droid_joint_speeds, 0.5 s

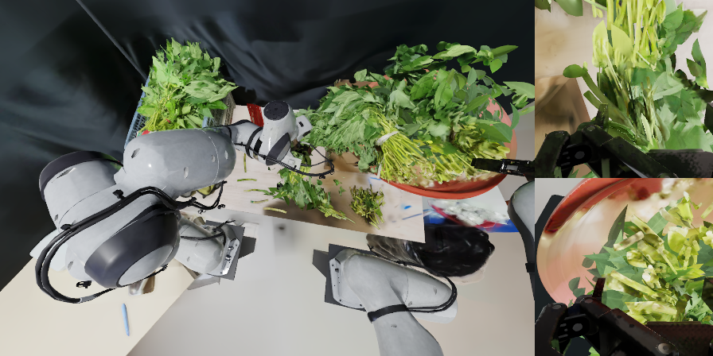R joints -8 -53 -25 -152 -10 130 -28, 350 -510 409, 50 -3 -86, -1 100 -4, 88. L joints -19 -3 -15 -144 -12 152 -16, 422 15 171, 12 -17 -98, 18 97 -14, 88. Camera 64 -1 917, 29 14 -95, 18 -98 -9

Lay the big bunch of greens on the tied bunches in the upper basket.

[0.00, 0.00, 0.00, 0.00, 0.00, 0.00, 0.00, 0.00, 0.00, 0.08, 0.00, 0.00, 0.02, 0.08, -0.01, 0.45]
